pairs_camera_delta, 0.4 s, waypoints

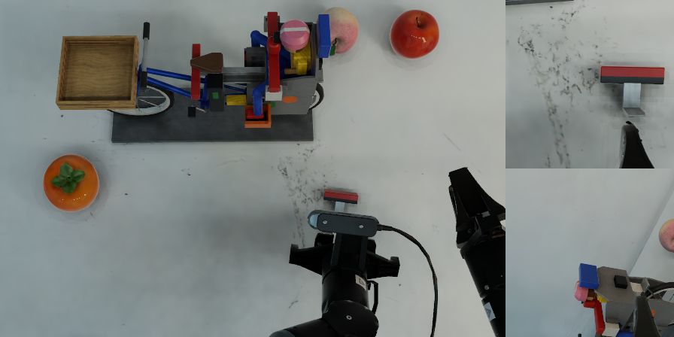R 245 20 728, -22 -86 46, 29 40 87, 31. L 130 91 898, 11 -43 89, 99 12 -6, 29. Camera 934, 0 -34 -94

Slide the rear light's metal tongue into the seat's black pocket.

R: rotation rx=+0.0 ry=+0.0 rz=-0.1 grip=-1 | L: position x=+1 y=+7 z=+8 rotation rx=+0.6 ry=-1.3 rz=-0.5 grip=-1
